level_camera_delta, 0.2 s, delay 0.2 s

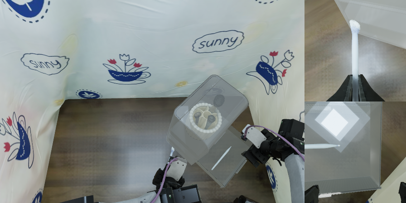R 418 784 190, -11 95 30, 70 -14 70, 89. L 77 810 111, 7 72 69, 91 23 -33, 6. Camera 938, 2 89 45, 100 -2 0

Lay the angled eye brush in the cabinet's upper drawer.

R543530469475503497501 L536483458503508500494
